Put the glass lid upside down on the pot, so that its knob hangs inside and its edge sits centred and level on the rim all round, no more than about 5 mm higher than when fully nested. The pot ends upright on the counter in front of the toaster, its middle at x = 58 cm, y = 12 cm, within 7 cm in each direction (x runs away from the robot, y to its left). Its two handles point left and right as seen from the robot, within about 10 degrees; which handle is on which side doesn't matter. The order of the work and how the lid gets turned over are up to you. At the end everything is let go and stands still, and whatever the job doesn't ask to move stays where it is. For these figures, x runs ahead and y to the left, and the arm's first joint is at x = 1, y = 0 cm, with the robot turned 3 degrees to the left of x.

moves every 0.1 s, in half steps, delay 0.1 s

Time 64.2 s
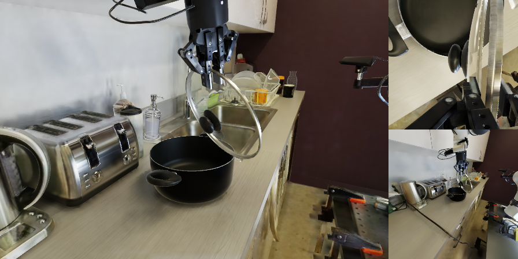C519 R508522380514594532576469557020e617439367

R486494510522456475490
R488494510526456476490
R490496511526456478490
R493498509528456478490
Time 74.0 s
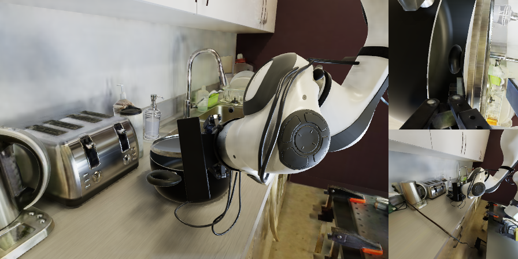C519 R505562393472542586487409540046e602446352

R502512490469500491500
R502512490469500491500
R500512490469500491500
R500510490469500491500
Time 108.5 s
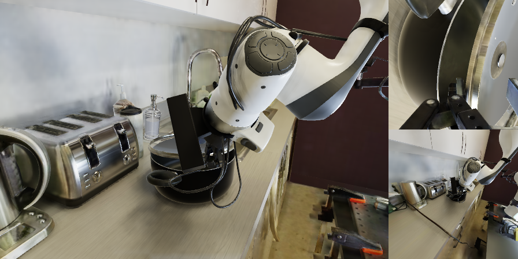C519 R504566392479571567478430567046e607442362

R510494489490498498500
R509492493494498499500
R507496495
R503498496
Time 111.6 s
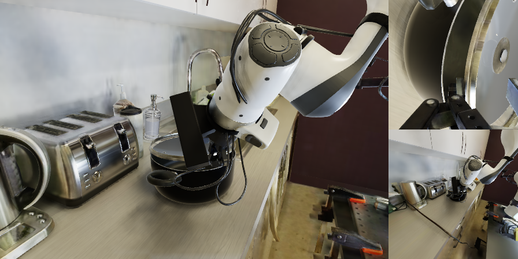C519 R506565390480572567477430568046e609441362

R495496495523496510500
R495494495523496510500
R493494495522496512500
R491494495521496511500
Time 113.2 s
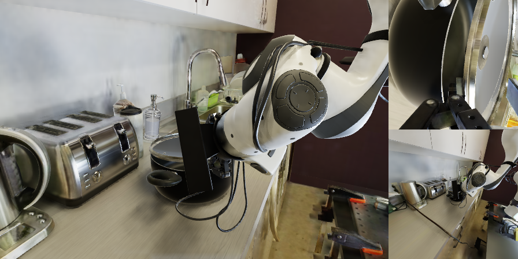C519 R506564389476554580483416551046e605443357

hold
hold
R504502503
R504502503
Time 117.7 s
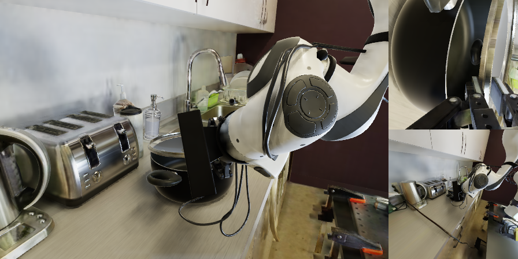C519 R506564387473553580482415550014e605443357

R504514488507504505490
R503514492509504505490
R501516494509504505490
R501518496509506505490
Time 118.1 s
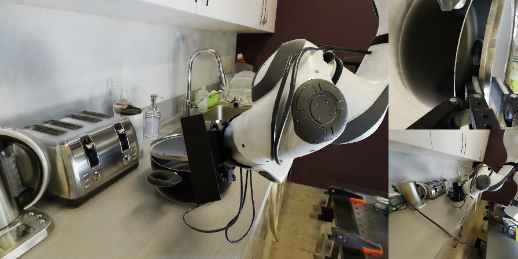C519 R507565385472553580481415550014e605443356

R498518498509506505490
R496518499509506507490
R496516499509506507490
R494516501509506507490
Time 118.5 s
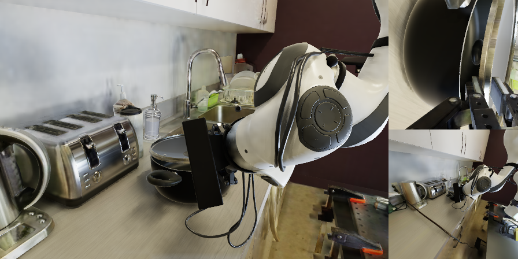C519 R508566384472553580481415549014e604444355

R493514503509504505490
R493512503509504505490
R491510505509504505490
R491510505507504507490
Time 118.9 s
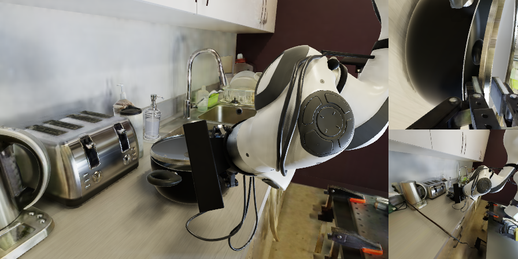C519 R508567383472552581481415549014e604444355

R491508505507504507490
R489504506505504505490
R489500506505502505490
R491496507
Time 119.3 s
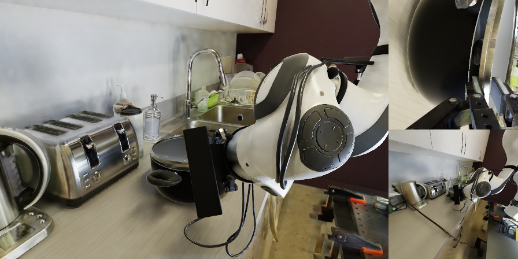C519 R508568383473550583484413547014e602445353

R493494507
R495492507
R495490505
R495490505
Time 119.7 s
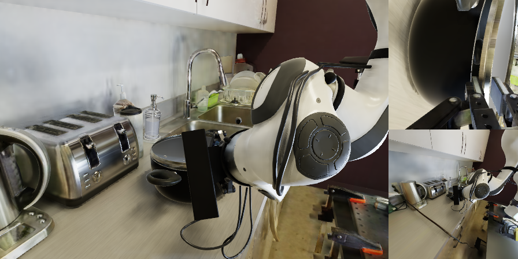C519 R508569383473549583485413546014e600446353

R497492506
R497492504
R499494504
R500494502
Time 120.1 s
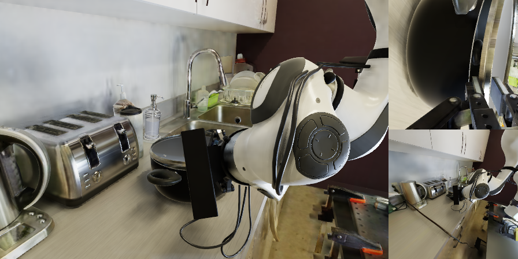C519 R507568384473548583485412546014e600446353

R502496500
R502496500
R504496501
R504496501
R504496501
R504498501
R504500501
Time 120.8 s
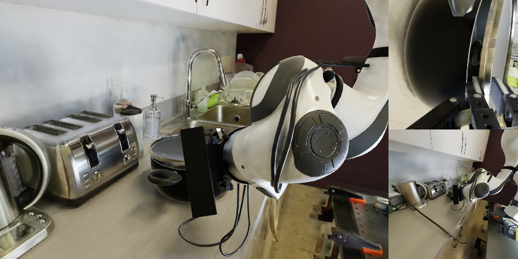C519 R507568384472548583486412546013e601446353

R504502501
R506502499
R506502499
R506502499
R506502499502500498490
R504502499504500499490
R504502499
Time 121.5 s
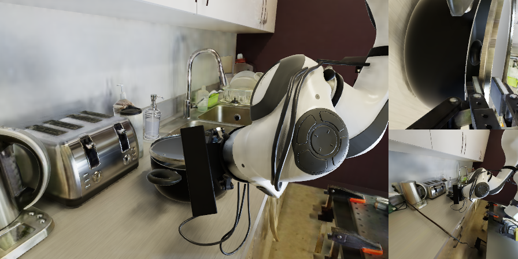C519 R507567384472548583485412546013e601446353

R504500499508500501490
R502500498508500501490
R500498498510500504490
R499498496510500504490
R497500495509500505490
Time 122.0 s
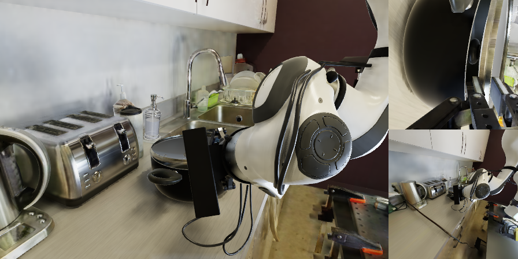C519 R508567385473546584485411543013e601446353

R495500493509500505490
R493502493509500507490
R491504493509500507490
R491506493509502507490
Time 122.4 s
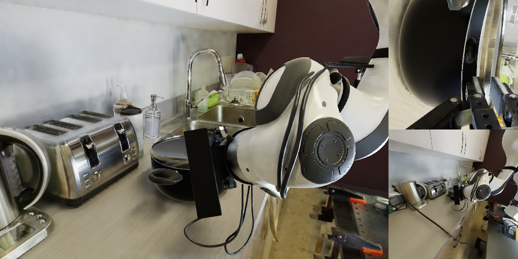C519 R508566385472544586485410541013e601446352

R491508491509502507490
R491508493505502505490
R489506494
R488504496
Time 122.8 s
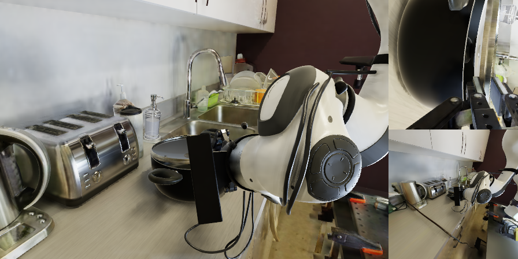C519 R509567384471539587487408537012e600447351

R490500496
R492500497
R496500497
hold
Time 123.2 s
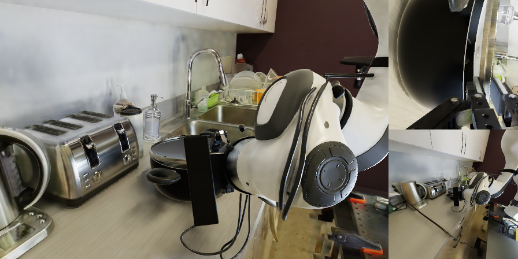C519 R507567384471538588488408536012e598448350

hold
R502504500
R502504500
R502504500
R502504500
R502504500
R502504500
R502504500
R502504500
R502504500
R502504500
R502504500
R502504500
R504504501
R504504501
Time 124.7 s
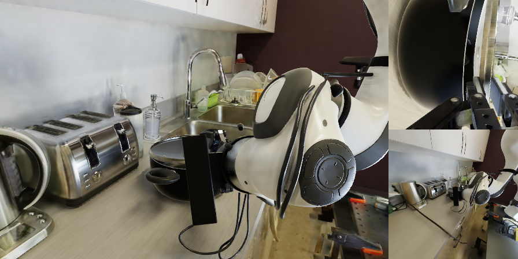C519 R507567384471539588488408537012e598448350

R504502501
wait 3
R505500491
R509502483
R512502476
R513504468
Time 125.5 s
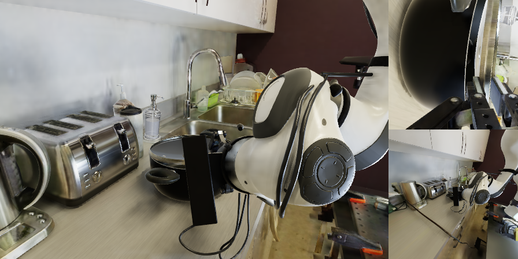C519 R507567383472540587487408538012e598448350

R516502462
R515500458
R514498460
R514496462506500503490
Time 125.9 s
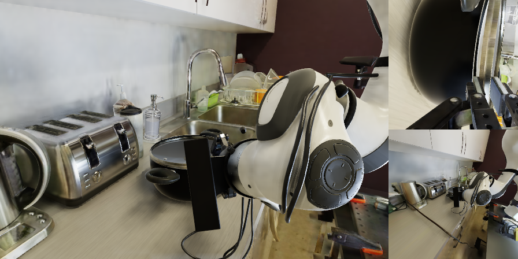C519 R508568380472542586487409540012e599448349

R511494467506500503490
R510492475508500503490
R507492481508500503490
R507492481508500503490
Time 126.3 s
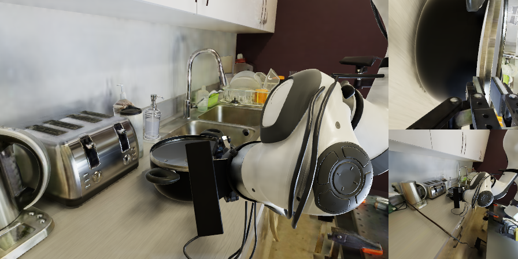C519 R509569378472542586487409540012e599448349

R507492481508500503490
R507492481508500503490
R507494483508500503534
R504496488506500503534
R501498496504500503534
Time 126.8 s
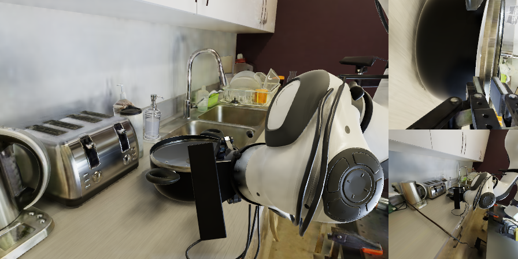C519 R510568376472541587487409538017e599448348

R497500506504500503525
R496498514502502502512
R494498513
R494498511
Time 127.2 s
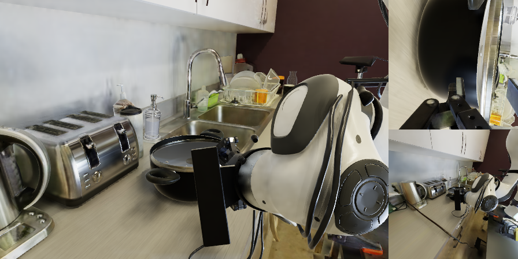C519 R511568374471539587487408537046e599448347

R493498509
R495498507
R495500503
hold
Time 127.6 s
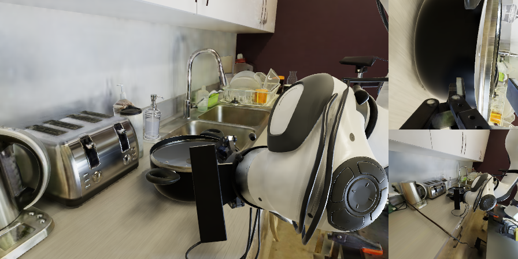C519 R510568376472539588488408537046e599448347

hold
R496504501506498501500
R495506503514498504500
R493506505519498505500
R493508505525498508500
R492506501527498508500
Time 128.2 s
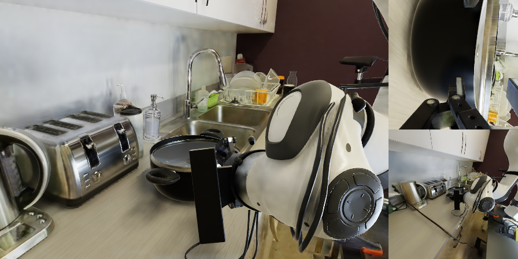C519 R510568378472535589489406533046e597450346

R492506497527496510500
R490504498525496510500
R490500500523496508500
R489498506519498507500
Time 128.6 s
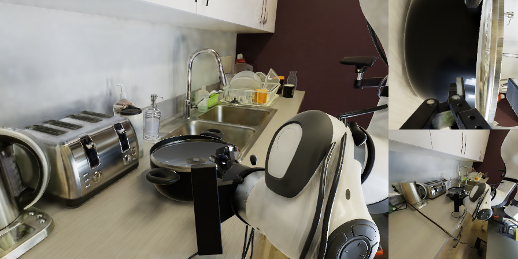C519 R510570379471523593493403522046e592455341

R488494510515498506500
R491492509510498504500
R490490511508498503500
R492490511508498503500
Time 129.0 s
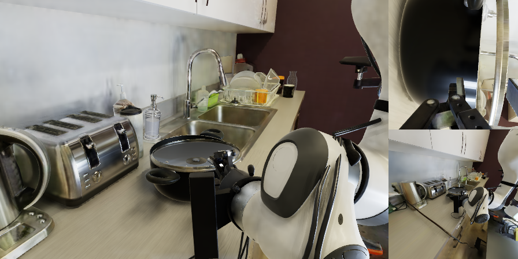C519 R509571380471517594494402516046e589458339

R493490509508496503500
R495492507506496503500
R497494504506498503500
R498492502
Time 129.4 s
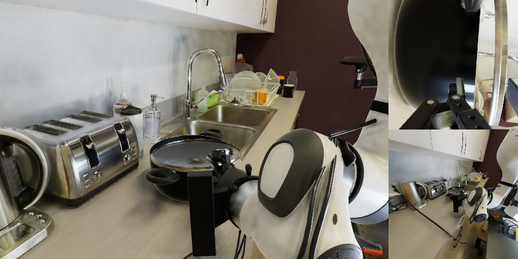C519 R508571382470516594495401515046e589458339

R498492500
R498492498
R498494498
R500496498
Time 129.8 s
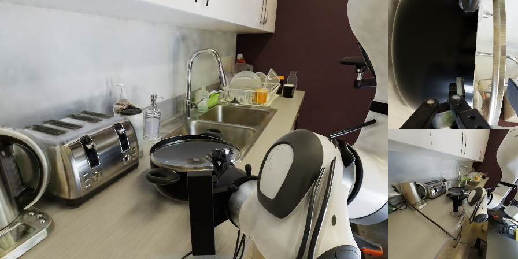C519 R508570382470515594495401514046e588458339

hold
hold
hold
hold
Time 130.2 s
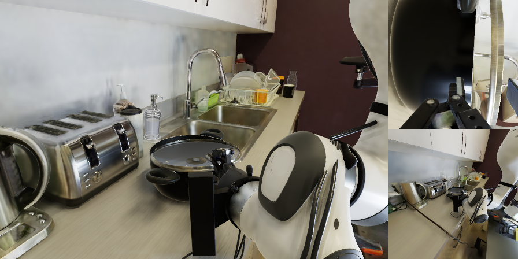C519 R508570382469514594496401513046e589458338

hold
hold
R500500500498500500460
R500500500498500500460
R500500500498500500460
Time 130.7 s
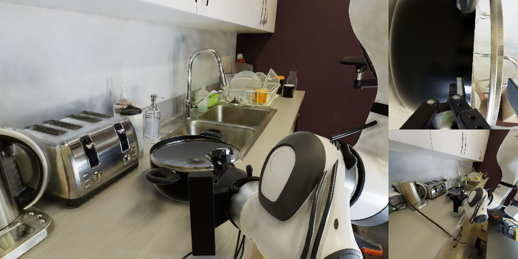C519 R508570382469513594496401513038e589458338

R500500500498500500469
R500502500498500500482
R500502500498500500482
R500502500498500500482
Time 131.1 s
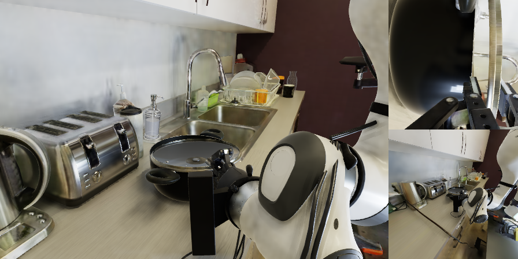C519 R508569382469513594496401513018e589458338

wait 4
R500478500
R500456500
R500434500
R501412504
R504396515501500496490
R506388525501500496490
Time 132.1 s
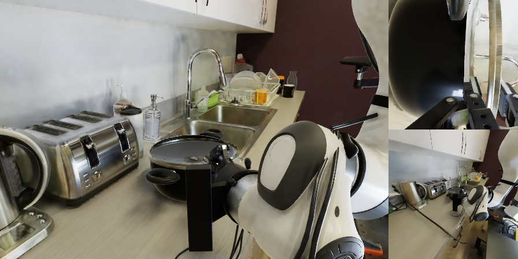C519 R506566381469516594497401516018e591456340

R506388537499500494490
R505390545497500493490
R500394551497498493490
R500396551497498493490
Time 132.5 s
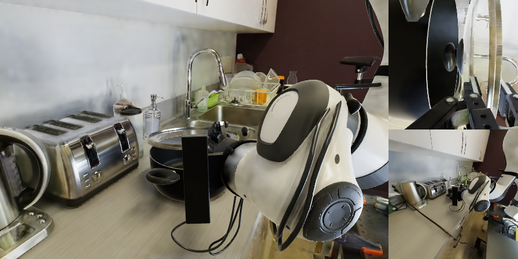C519 R505555384470519593496402519018e597450346

R502416539
R506438525
R508454513505498497490
R505466507507498497490
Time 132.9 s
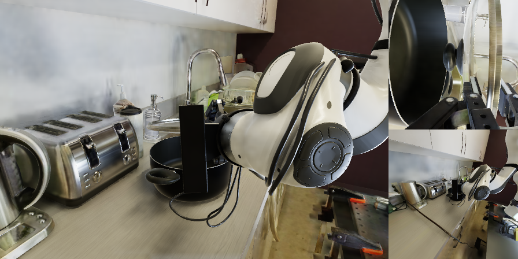C519 R504548389470523593495403523018e603445352

R503466505509498497490
R501466506509498497490
R501466506509498497490
R505470505506500499490
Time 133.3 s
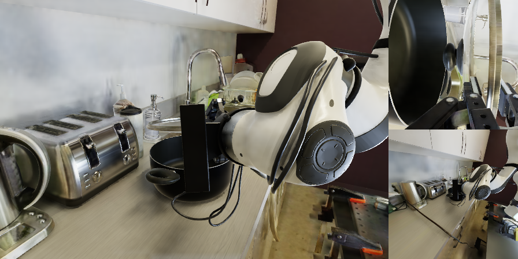C519 R504547389469523592494403522018e604445352

R506478503
R506488501
R502496498
hold
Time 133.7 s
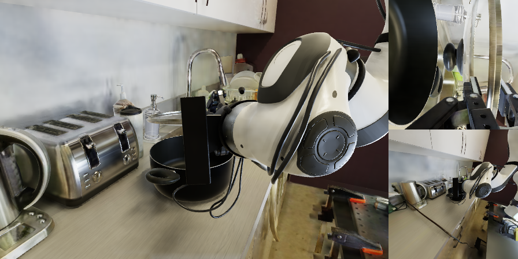C519 R505543390470521593494402520018e606444353

R498504498
R498504498
hold
hold
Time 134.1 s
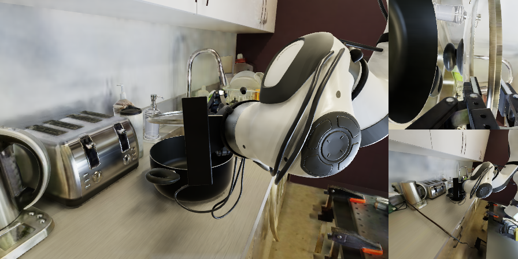C519 R505543389469521593493402520018e606444353

R498502502
R497524506
R496544510
R494564513
R492580513502500502490
R491570509
R489568506
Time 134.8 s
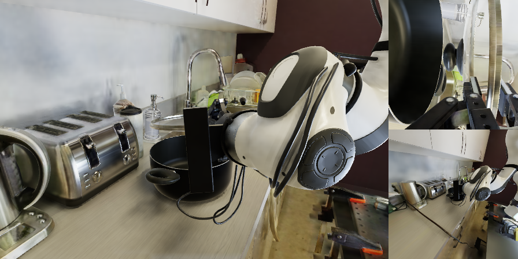C519 R506549391470520593492402518018e603445352

R485562506
R483552503
R483548503
R482544501497502506490
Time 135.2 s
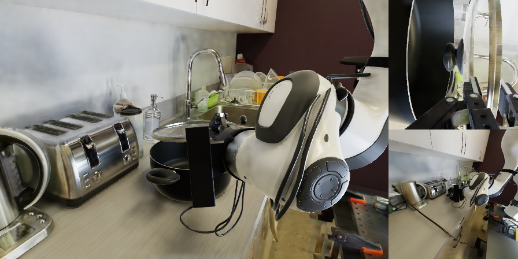C519 R507555392469519593492402517018e599448350

R482538501497502506490
R484538500
R484538500
R486534500
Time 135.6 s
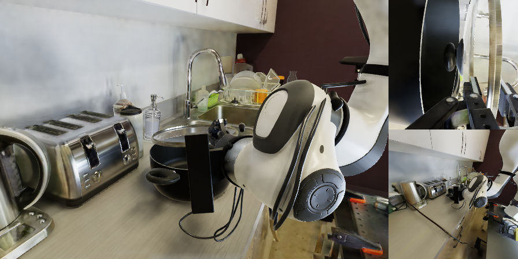C519 R506558392469519593492402517018e596449348

R486534500
R486536500
R486532500495500505490
R486530500
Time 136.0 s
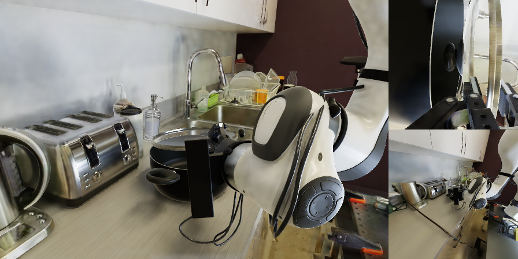C519 R506561392469519593492402517018e595450348

R486524502
R488520502
R488520502
R488520502
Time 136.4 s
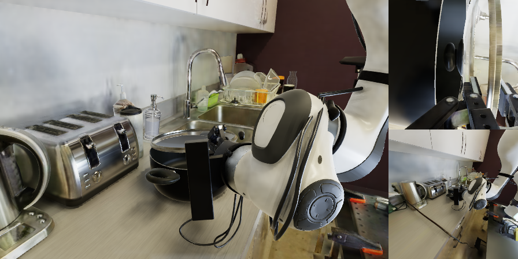C519 R506562392469519593492402517018e594451347

R490518500
R492514501
R496508501
hold
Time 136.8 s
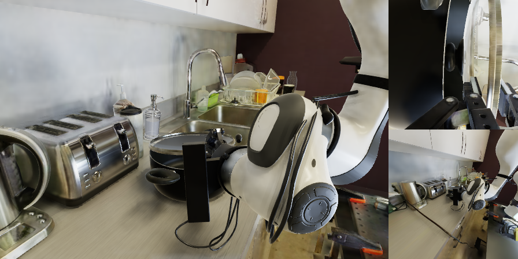C519 R505564392469520593494402519018e593452347

hold
R504498501
R504498501
R504498501
R504498501
R504498501
R504498501
R504498501
R504498501
R504498501
R504498501
R504500501
R504500499
R504498501498500498514
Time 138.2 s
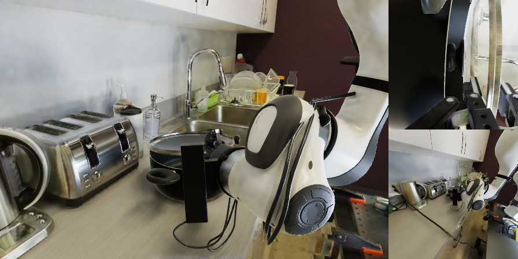C519 R504564392469519593494402519018e592453347

R504496501494500497500
R504494503492500497508
R504492503491500495500
R504492501487500494500
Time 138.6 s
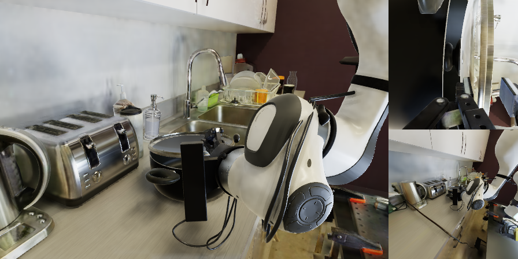C519 R504564393469520593495402519030e592452347

R506494503487500492505
R508496503485500492511
R509496505485502492511
R511498506485502492512
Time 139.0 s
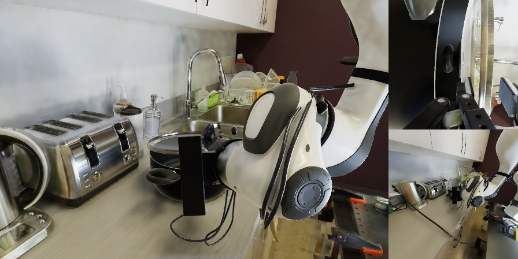C519 R503562393469523592494403523034e594451348

R512498504485502490506
R514500504483502489508
R514502502483502489500
R514504500483502491500
